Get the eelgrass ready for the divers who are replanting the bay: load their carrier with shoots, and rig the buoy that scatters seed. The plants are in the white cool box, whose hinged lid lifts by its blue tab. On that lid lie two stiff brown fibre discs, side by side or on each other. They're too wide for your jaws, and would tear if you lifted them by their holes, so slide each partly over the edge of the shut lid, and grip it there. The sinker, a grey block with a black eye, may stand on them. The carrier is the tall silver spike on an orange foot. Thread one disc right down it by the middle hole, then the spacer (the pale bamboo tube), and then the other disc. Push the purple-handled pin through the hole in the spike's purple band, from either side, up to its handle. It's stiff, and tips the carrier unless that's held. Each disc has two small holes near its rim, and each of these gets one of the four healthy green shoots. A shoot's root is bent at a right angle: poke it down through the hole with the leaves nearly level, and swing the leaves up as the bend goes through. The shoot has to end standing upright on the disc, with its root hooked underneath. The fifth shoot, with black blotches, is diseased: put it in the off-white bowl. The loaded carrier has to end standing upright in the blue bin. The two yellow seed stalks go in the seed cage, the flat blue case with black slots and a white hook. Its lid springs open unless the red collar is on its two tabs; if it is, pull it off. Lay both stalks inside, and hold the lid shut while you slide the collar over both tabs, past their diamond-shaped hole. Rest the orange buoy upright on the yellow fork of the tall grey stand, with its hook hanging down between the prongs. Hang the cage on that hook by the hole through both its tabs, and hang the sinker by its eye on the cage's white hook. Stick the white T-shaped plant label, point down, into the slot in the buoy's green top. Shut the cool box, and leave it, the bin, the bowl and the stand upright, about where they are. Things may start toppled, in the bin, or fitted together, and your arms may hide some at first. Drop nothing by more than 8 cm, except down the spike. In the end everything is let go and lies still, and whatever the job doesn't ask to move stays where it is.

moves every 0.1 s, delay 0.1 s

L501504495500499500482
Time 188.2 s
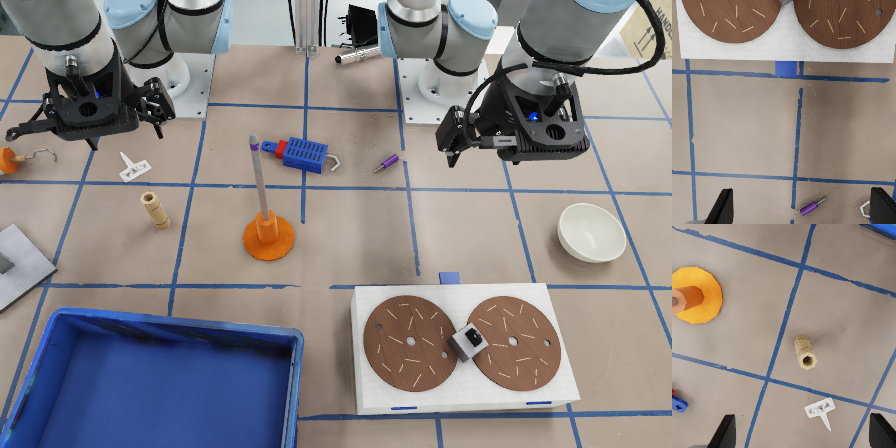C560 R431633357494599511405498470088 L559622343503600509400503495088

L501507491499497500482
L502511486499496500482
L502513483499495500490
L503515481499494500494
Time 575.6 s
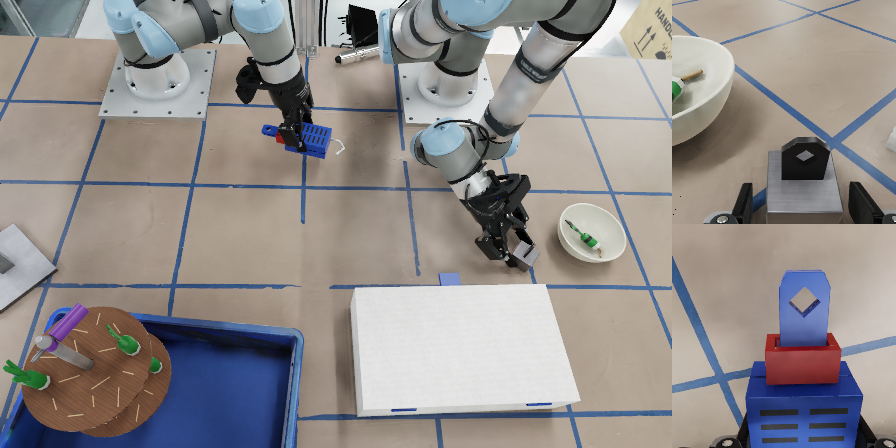C560 R495688408525597493524501597063 L610701346564556447436500423060

L499501500500500500460
L499501500500500500460
L500501500500500500460
L500501500500500500460
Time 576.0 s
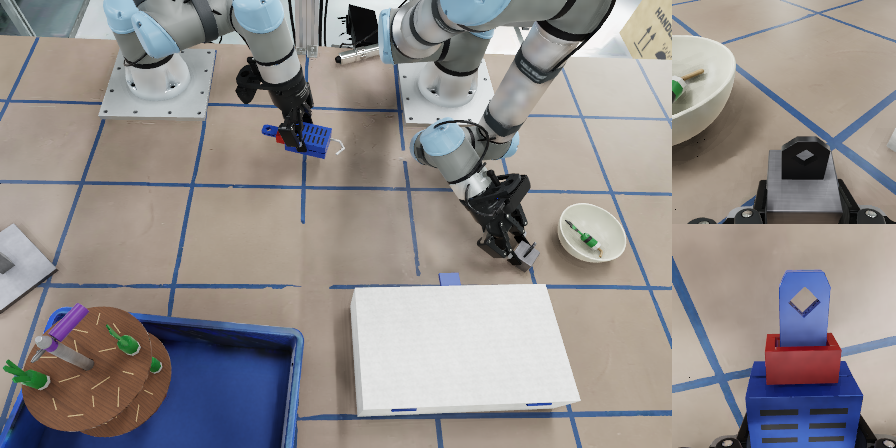C560 R495688408525597493524501597063 L610701346564556447436500423045

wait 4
L500496500
L499491500
L499486500
L499481500
L499479500
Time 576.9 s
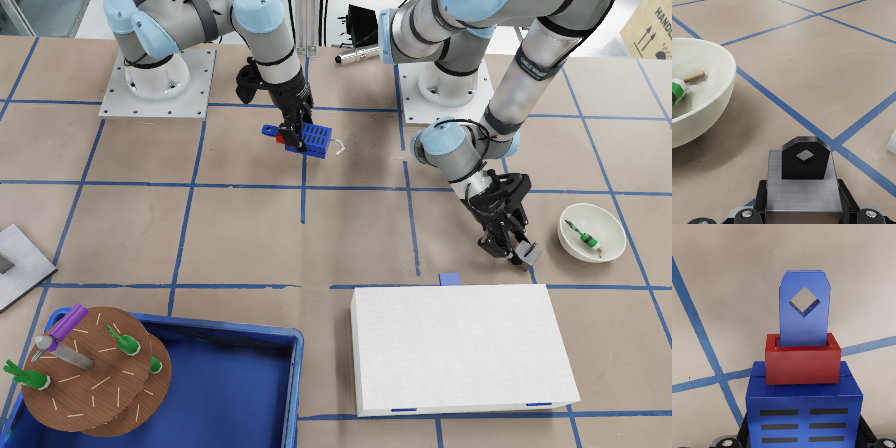C560 R495688408525597493524501597063 L610700346564556448437500423045

L500478500
L500478500
L500477500
L500477500
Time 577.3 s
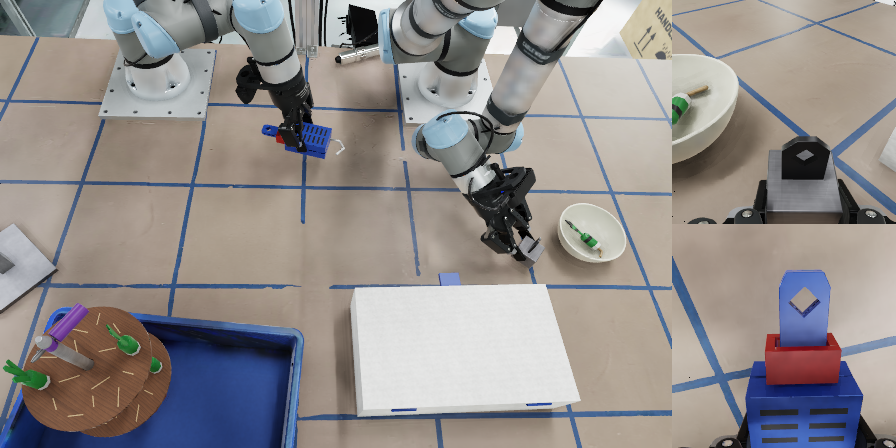C560 R495688408525597493524501597063 L610695346564556448436500423045

L500477500
L500483500
L500488500
L500493500
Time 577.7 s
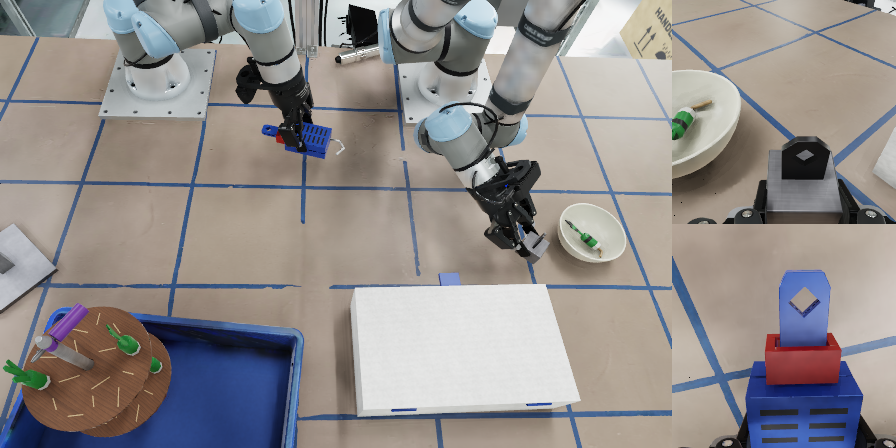C560 R495688408525597493524501597063 L610690346564556448436500423045

L500495500
L500497500
L500498500
hold
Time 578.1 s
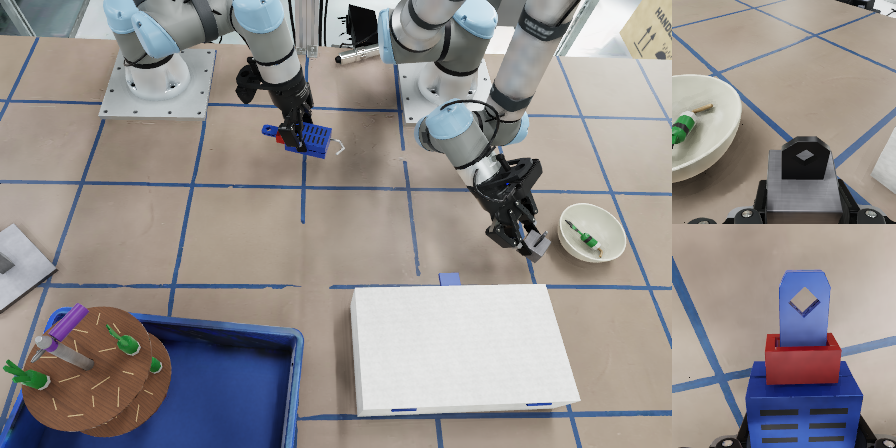C560 R495688408525597493524501597063 L610689346564556448436500423045

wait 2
R499500498501501500490
R494500493502505500490
R486499484504511500490
R476498474507518500490
R464497465509526499490
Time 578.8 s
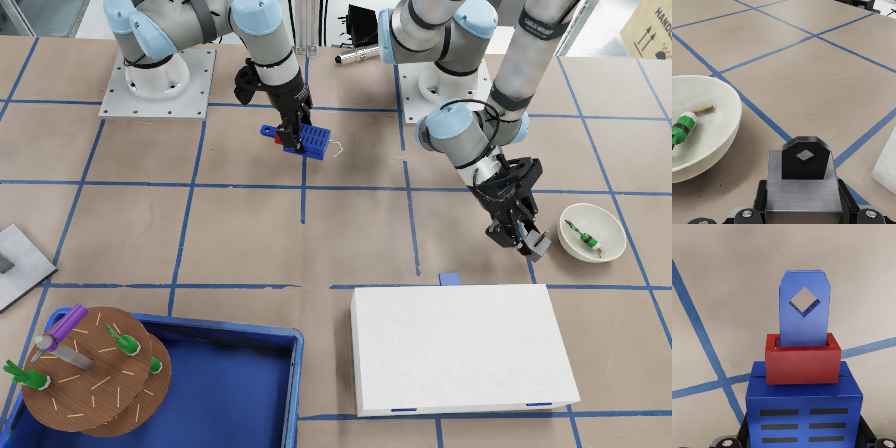C560 R494688407525597493527500596063 L610689346564556448436500423045

R453496457512533499490
R441494451514541498490
R430493447516548497490
R420491446518554496490
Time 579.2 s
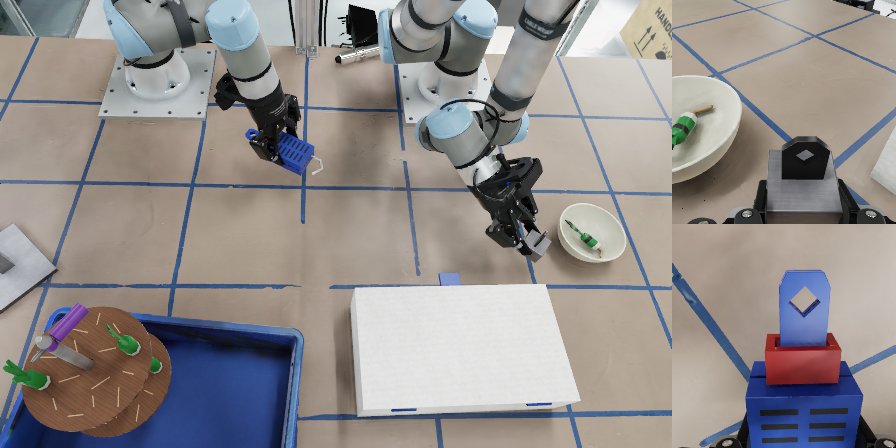C560 R483688398524597496550491586063 L610689346564556447436500423045

R411489447520559494490
R403487450521564493490
R397485455522568491490
R392482461523571489490
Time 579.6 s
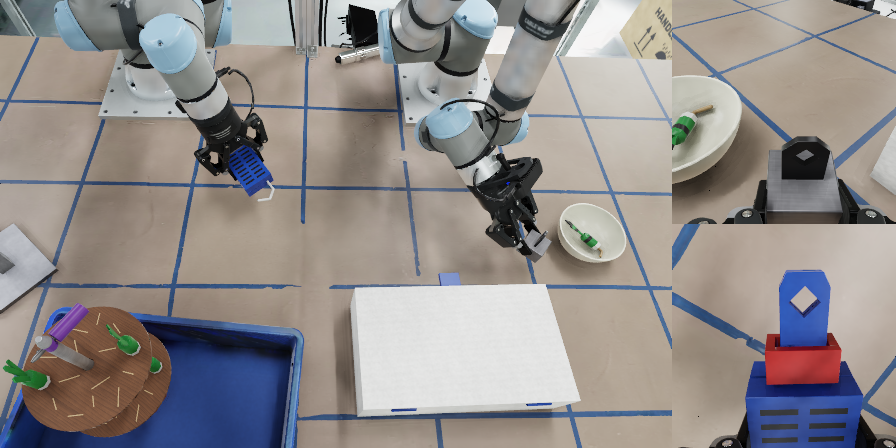C560 R463686385527596500583477551063 L610689346564556447436500423045

R390480468523573487490
R389478476523575486490
R390477483523576484490
R393475490522575483490
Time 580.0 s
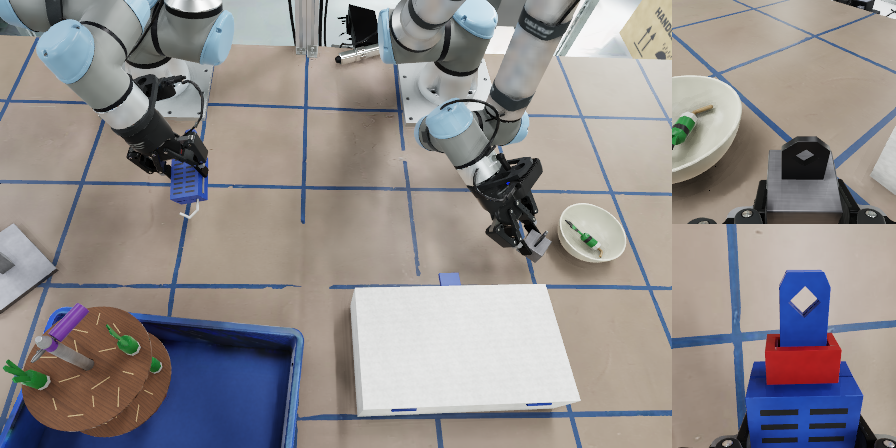C560 R437681377536593499593464490063 L610689346564556447436500423045

R396474496521575481490
R401473502519573480490
R406473506517570480490
R412473510516567480490
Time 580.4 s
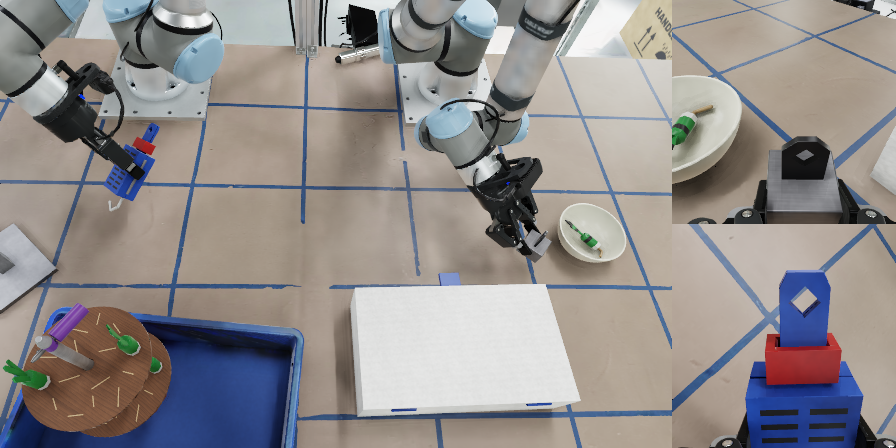C560 R412675376546588489562459433063 L610689346564556447436500423045

R420474512514563480490
R427475514512558480490
R435477515509552481490
R444479515507546483490
